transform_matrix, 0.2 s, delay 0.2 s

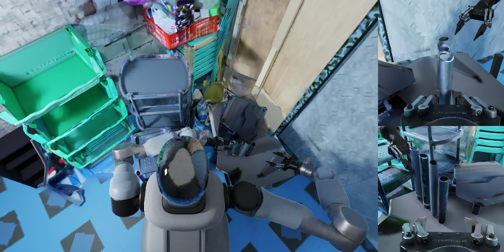R 296 -491 166, 54 61 -58, 75 -66 1, 69. L 369 -269 136, -3 -88 -47, -100 3 0, 23. Camera -142 -14 1370, 47 0 -88, 1 -100 0
right matrix: 0.379 0.750 0.542 0.296 0.439 -0.662 0.608 -0.491 0.815 0.008 -0.580 0.166; gripper: 0.069
left matrix: -0.015 -1.000 -0.026 0.369 -0.468 0.030 -0.883 -0.269 0.884 -0.001 -0.468 0.136; gripper: 0.023

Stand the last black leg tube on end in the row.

right matrix: 0.379 0.750 0.542 0.296 0.439 -0.662 0.608 -0.491 0.815 0.007 -0.580 0.166; gripper: 0.070
left matrix: -0.016 -0.999 -0.029 0.369 -0.467 0.033 -0.884 -0.272 0.884 0.000 -0.467 0.130; gripper: 0.013
